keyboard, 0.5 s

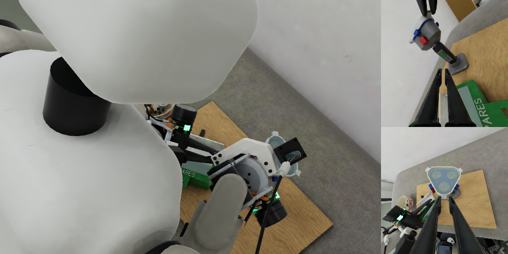R 110 650 356, 38 72 58, 47 39 -79, 12. L 55 732 426, 95 21 -21, -30 70 -64, 0. Camera 819, 0 83 56, 100 0 0

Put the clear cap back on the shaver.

R> d1 r2 k3 q2 j4 z12
